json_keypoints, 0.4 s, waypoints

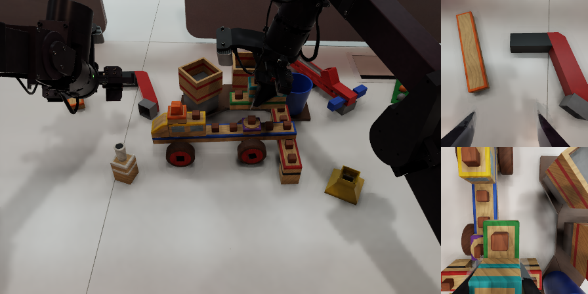R 431 -34 119, -2 29 -96, 100 1 -2, 31. L 477 270 82, 65 9 -75, 9 -99 -4, 58. Camera -74 40 533, 68 -2 -74, 0 -100 2
{"right": {"points": [433.4, -69.2, 233.2, 405.1, -34.3, 119.0, 456.4, -33.7, 118.0]}, "left": {"points": [399.1, 258.5, 171.9, 480.8, 231.0, 80.0, 473.7, 308.1, 83.2]}}

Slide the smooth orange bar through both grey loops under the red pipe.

{"right": {"points": [433.6, -67.9, 235.9, 421.6, -31.3, 121.8, 441.6, -31.2, 121.5]}, "left": {"points": [409.1, 275.7, 149.4, 497.9, 260.4, 61.1, 478.9, 335.8, 63.2]}}
